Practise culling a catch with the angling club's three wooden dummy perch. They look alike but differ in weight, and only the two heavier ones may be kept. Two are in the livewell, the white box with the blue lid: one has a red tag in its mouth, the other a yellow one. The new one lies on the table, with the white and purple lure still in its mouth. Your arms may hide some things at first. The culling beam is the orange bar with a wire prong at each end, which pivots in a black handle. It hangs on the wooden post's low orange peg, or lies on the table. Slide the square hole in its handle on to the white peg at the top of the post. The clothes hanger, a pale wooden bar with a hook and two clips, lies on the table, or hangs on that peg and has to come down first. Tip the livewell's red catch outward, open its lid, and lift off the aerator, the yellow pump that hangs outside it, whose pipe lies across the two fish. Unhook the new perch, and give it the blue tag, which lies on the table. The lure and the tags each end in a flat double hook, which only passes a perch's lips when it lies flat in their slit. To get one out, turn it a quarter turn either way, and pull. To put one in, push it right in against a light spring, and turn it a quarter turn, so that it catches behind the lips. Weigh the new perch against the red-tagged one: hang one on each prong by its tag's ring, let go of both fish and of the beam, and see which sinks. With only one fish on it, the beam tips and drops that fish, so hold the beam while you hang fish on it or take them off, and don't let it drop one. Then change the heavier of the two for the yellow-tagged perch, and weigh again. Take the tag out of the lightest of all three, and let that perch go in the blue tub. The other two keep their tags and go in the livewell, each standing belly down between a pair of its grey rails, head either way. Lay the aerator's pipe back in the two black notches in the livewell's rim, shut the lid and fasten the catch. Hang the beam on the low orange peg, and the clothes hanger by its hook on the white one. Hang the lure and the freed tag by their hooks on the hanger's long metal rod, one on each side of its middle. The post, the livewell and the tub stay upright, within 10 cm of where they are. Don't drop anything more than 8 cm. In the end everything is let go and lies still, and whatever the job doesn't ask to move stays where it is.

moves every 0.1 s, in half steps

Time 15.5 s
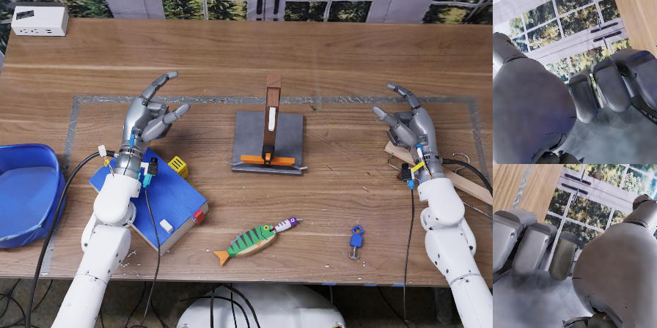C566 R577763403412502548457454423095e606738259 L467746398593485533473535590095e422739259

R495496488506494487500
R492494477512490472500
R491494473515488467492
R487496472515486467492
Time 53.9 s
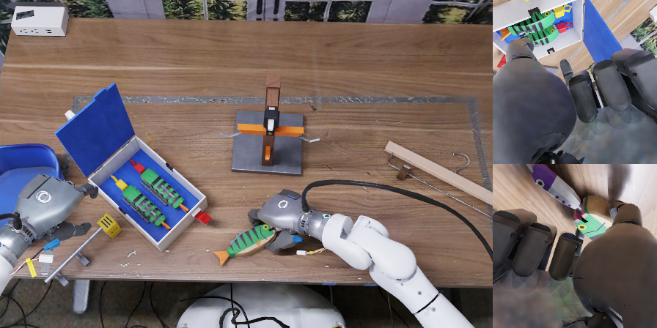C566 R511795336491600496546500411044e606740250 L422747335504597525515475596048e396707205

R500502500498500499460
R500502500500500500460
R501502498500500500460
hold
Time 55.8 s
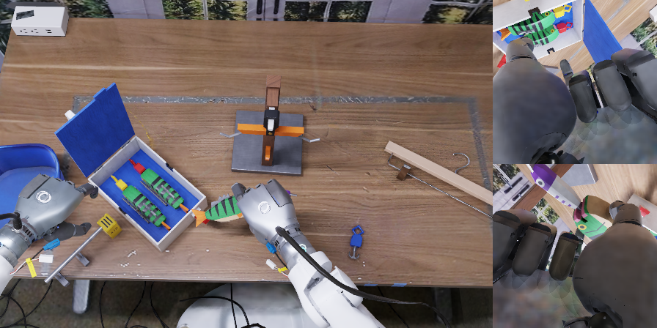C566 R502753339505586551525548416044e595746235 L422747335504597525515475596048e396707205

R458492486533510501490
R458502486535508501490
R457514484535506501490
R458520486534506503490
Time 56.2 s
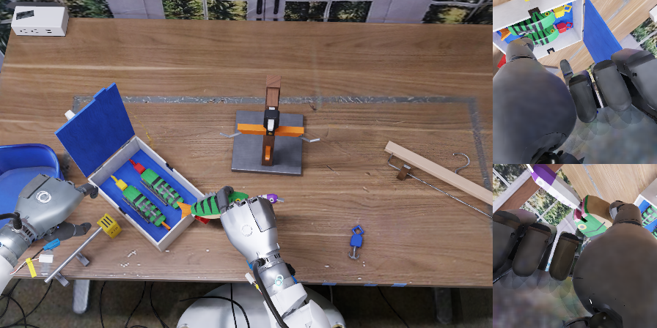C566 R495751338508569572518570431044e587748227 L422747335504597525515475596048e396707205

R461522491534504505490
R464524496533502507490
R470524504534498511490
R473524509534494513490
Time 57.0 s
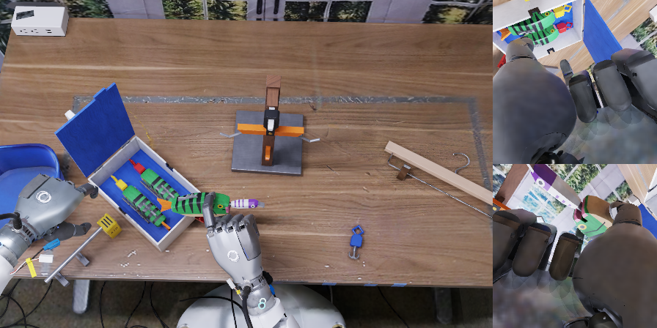C566 R486757340496537593507593463044e576750229 L422747335504597525515475596048e396707205

R493506511511498505490
R493504511511498505490
R493500511516494509490
R492508512516494509490
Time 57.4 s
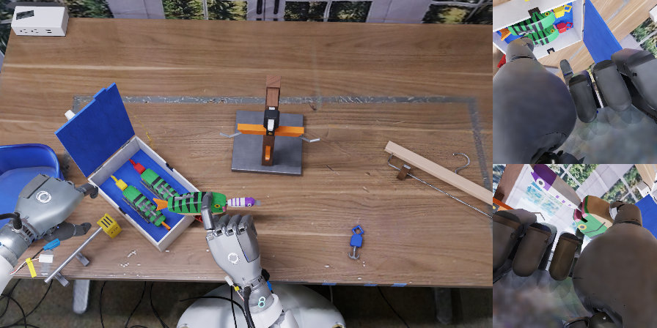C566 R484759341491528596503596472044e572750232 L422747335504597525515475596048e396707205

R496508515516496509490
R497502512509498505490
R502500509
R501496504
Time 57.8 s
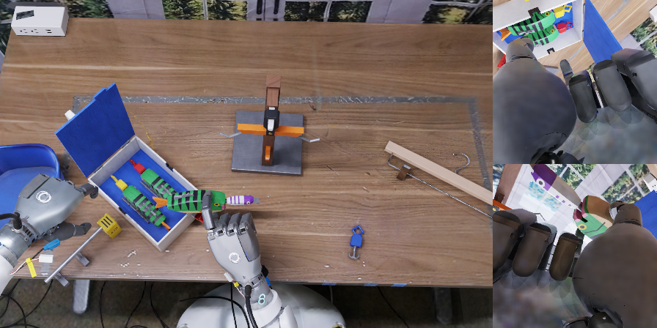C566 R484760342489523597501597477044e568751235 L422747335504597525515475596048e396707206

R499494502
R499494502
R499496502
R499496502
R499494502
R499494502
R499494502
R499494502
R499494502
R499494502
R499494502 L525496513493488494500
R499496502 L551492526485476486500
L578488527482474481500
L579488528483474479500
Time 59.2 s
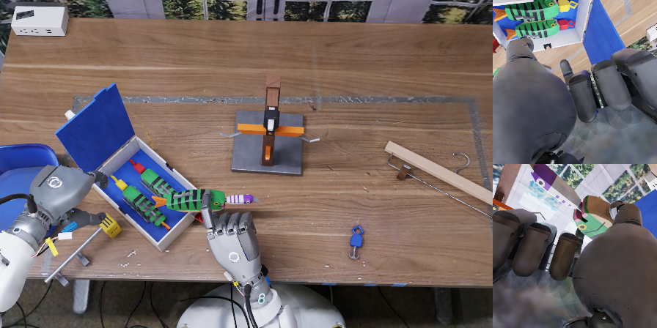C566 R483759342489523597501597477044e568751235 L430745340510598516495484599048e396709209

L579488528483474479500
L579488528482474481500
L582492525478476482500
L585494521476478483500
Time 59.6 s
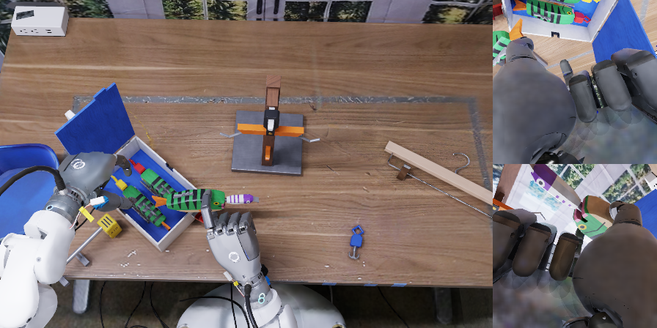C566 R483759343489522597501597477044e568751235 L443744346522598505473501596048e393710223

L583500514473484486500
L585506509468488489500
L580512503464494496500e486452650
L579514501465500501500
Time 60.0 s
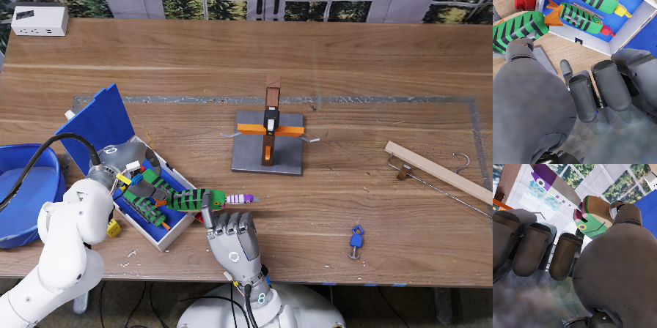C566 R483759343489522597501597478044e568751235 L458745347528595484465525590048e390704250

L569510498474512513500
L563504497479522523500
L538502498489516518500
L530500498495520517500
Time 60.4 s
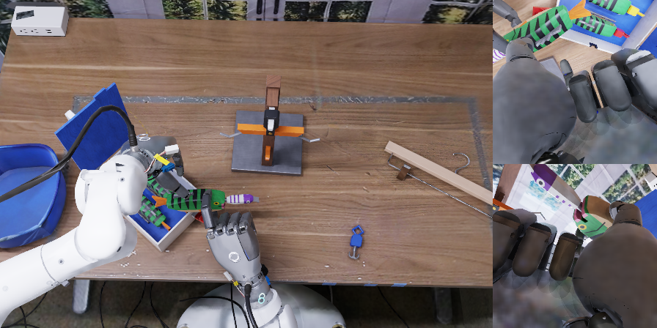C566 R483759343489522597501597478044e568751235 L468745347515595471471532590048e393698270

L526500497498526524500
L527494499501530527500
L524494496501530527500
L521494498503530528500e516464548
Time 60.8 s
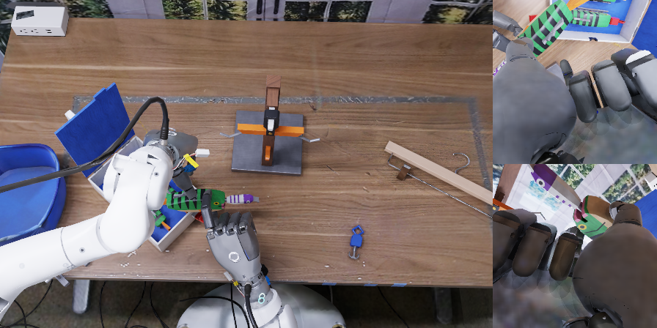C566 R483759343489522597501597478044e568751235 L472744347491595472484527595048e396695280

L521494498503530528500e516460548
L514502495502522521500
L506514493501516513500
L502518492501512511500
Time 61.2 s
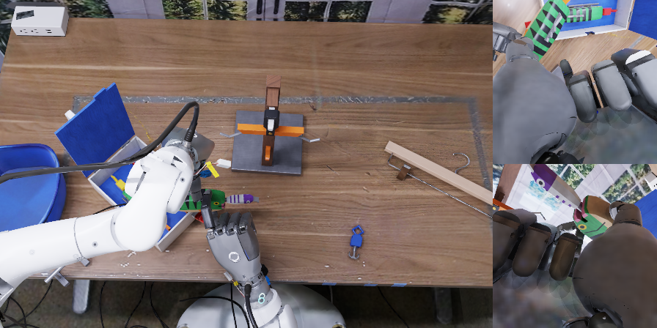C566 R483759343489522597501597478044e568751235 L474744347474594476495523597048e398690285

L502516494501512511500e501476511
L504512493500508506500e501468513
L501504496
L501504496
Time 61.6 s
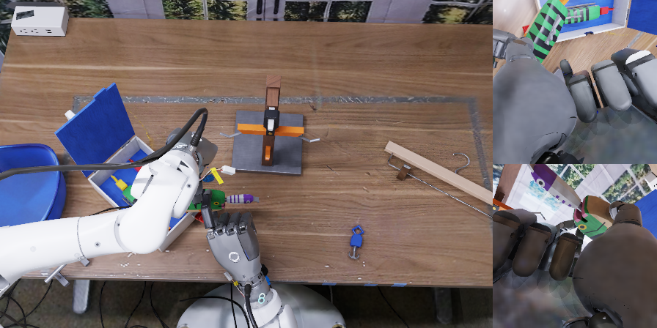C566 R483759343489522597501597478044e568751235 L474746346470593478498522597048e398686287

L503502497
hold
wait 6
L494516498
L488528497501502498500
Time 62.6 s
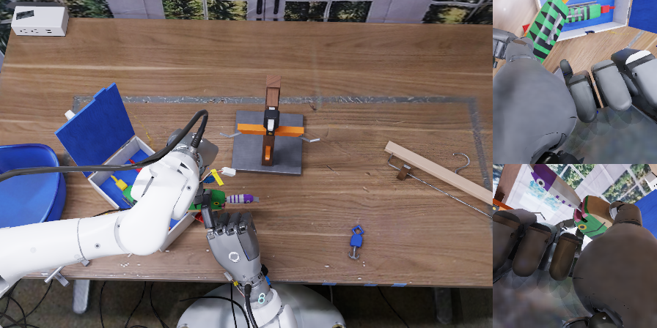C566 R483759343489522597501597478044e568751235 L474747346470593479499522598048e398687286

L483536493
L485528494
L489522495e491490489
L491518494e492488492
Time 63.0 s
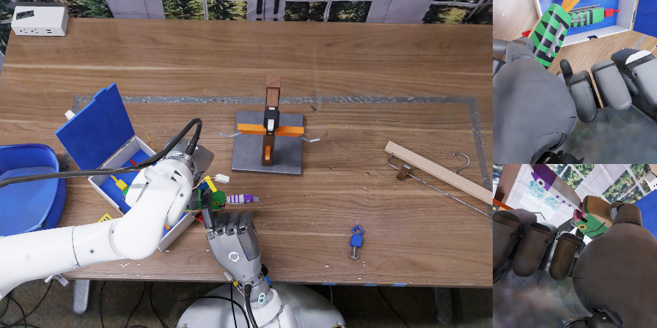C566 R483759343489522597501597478044e568751235 L472752345471593479499522598048e396687283

L493516494
L493516494
L493516496
L493514496
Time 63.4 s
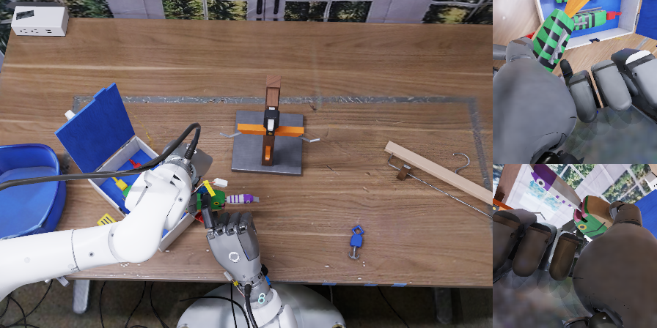C566 R483759343489522597501597478044e568751235 L471755345470593479499522598048e395687282

L495510496
L496506499498500499460
L496502499499500498460
L496502501500500500476
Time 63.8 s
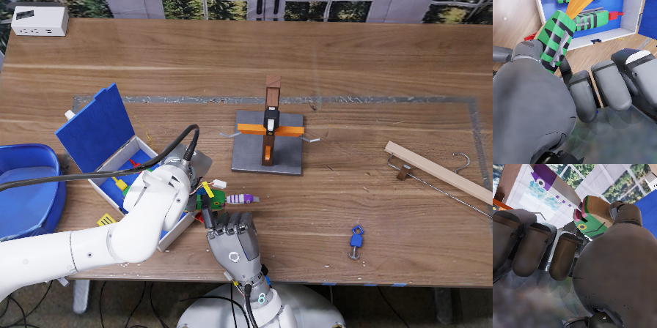C566 R483759343489522597501597477044e568751235 L471756344471593478500523597027e395687281

L496500501500500500475
L496502501500500500475
L496502501
L496500501
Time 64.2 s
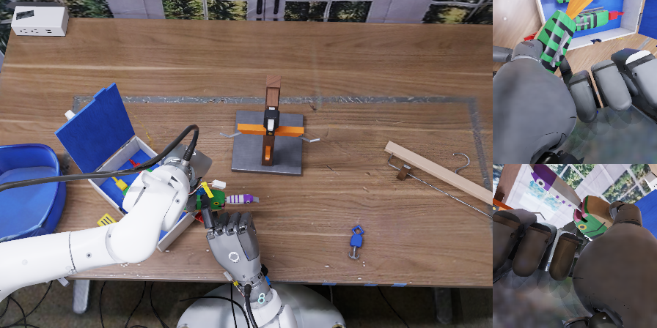C566 R483759342489522597501597477044e568751235 L471756344471593478500523597027e395687281

hold
L496500501
L496500501
L496500501
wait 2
R502500501500500500517
R502500501500500500517
R502500501500500500516
hold
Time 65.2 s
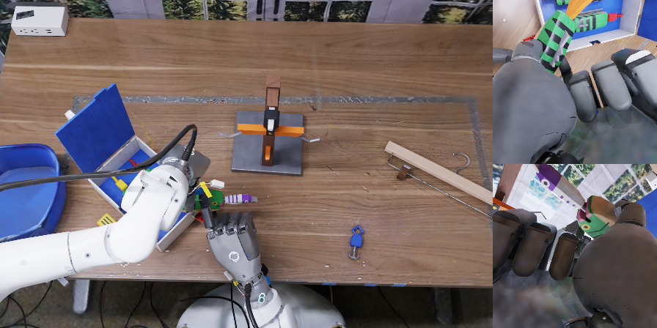C566 R484759343489522597501598478055e569751235 L470756344471593478500523597027e395687281

hold
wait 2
R518502501
R534500503500496500500
R540500505
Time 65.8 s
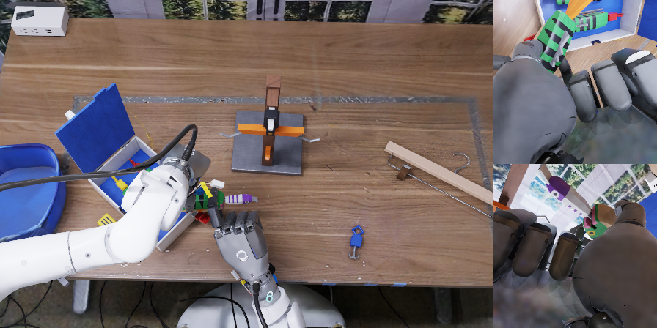C566 R488759343488522597501597478055e572751235 L470756344471593478500523597027e395687281

R530498504
R521498499501498502493
R519500499502498501493
R518502501
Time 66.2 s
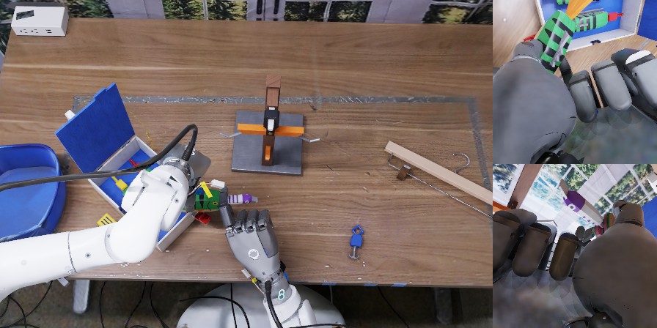C566 R492759344487521597501598479051e577750235 L470756344471593478500523597027e395687281

R515500500
R515500500
R513500499
R511500499499498502500e517498505
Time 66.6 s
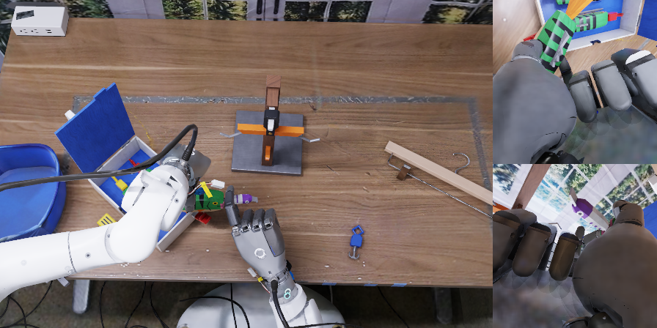C566 R495759344487521597501598479051e579750235 L470756344471593478500523597027e395687281

R507500498e517498507
R502498499500498500460
R499496498500500500460
R499498498500500500478
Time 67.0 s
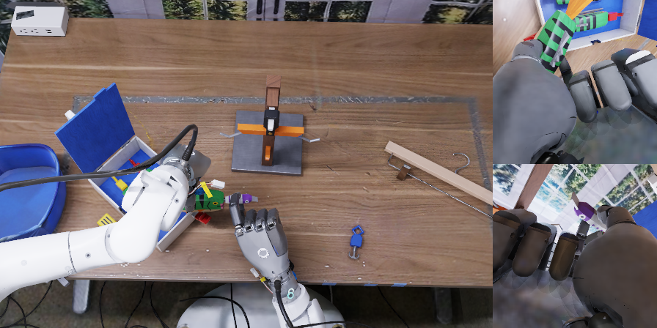C566 R496759344486522597501598478015e581750236 L470756344471593478500523597027e395687281

R499500498500500500488
R498500499500500500488
R498500499500500500488
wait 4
R499500498484500500490 L501500498516498500490
R498500499469500500490 L501500496531498500490
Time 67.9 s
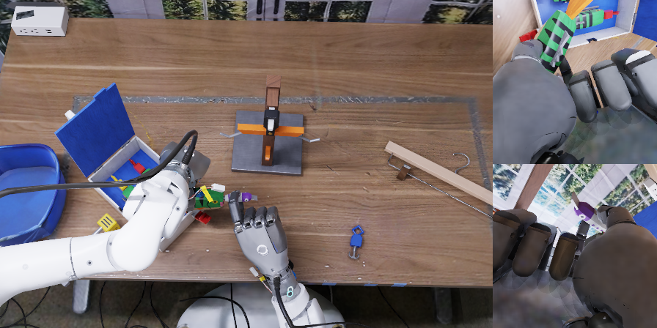C566 R496759345486529595501596471015e583749235 L470755345471595486499515599027e394689279

R500500494463500500490 L501504488535500499490
R498502491463500500490 L501506488535500501490
R500502492463500500490 L502506486535500501490
R500502492463500500490 L502508486535500499490
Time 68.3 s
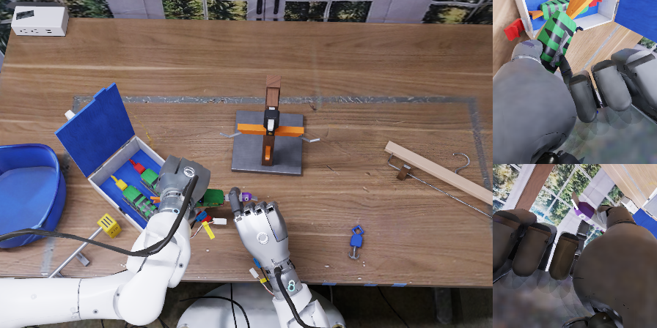C566 R496758345487553584500585447015e590748232 L470755344470595512499487599027e394697273

R500502494461500500490 L501508488535500499490
R500502494461500500490 L501508490535500499490
R501502496463500500490 L503508490535500499490
R499502496463498500490 L500510492535500499490e511560451
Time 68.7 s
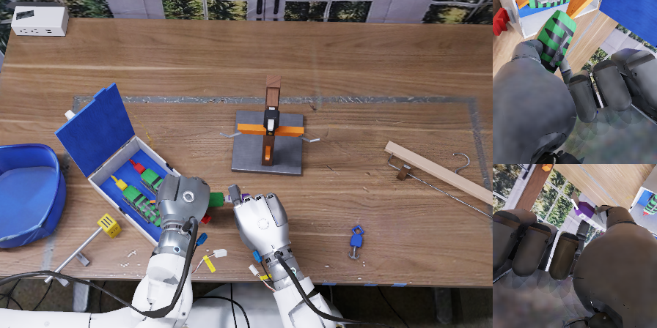C566 R496759344487573567500567426015e593747233 L470756342470588536499462592027e395706267

R503502497475498499490 L502508494523500500490e507546458
R506498500488500499490 L501502498513498499490
R508496500494500500490 L502498501508500500490
R508498500496500501490
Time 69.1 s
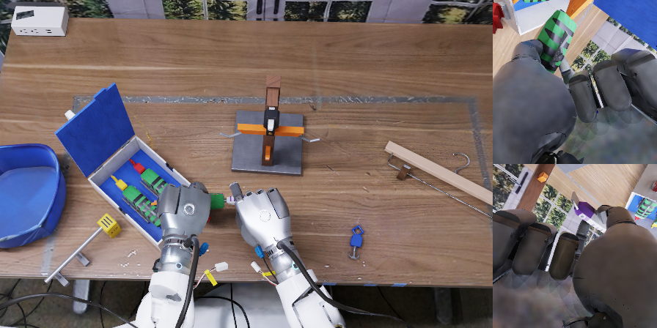C566 R497759344487580559501560420015e594746234 L471756342470585544499454589027e396712261

R506498500494500500490 L498500499506500500490
R504500501492500500490 L498502499508500500490e502516476
R504500501492500498490 L498502501508498500490e503520474
R504500501494500498490 L498500501506498500490
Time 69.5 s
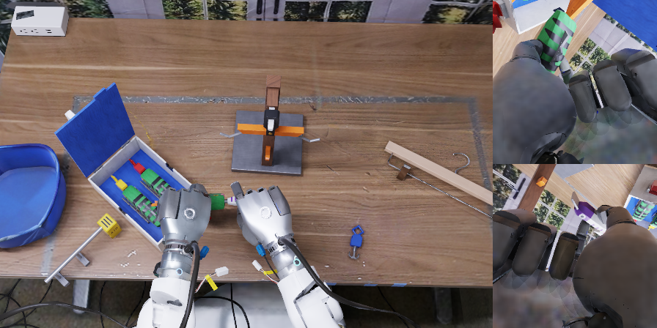C566 R497759343488583555501555417015e594746235 L471757341470583548498450586027e396715258

R501496502494500500490 L498498501508500500490
R500498500494500500490 L499500502508500500490
R500498500492500500490 L500500500508500500490
R500500500492500500490 L500500500508500500490e505518474
